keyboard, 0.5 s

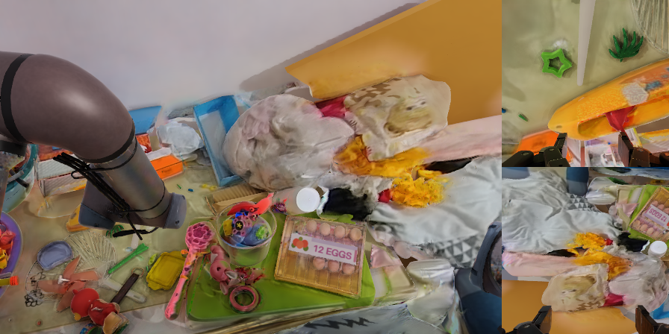R 527 328 707, -10 87 49, -97 2 -24, 88. L -342 842 857, -13 82 55, -99 -5 -16, 58. Camera 964, 0 67 74, 100 0 0

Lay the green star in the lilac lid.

L> d24 f13 s8 k17 e29 j9
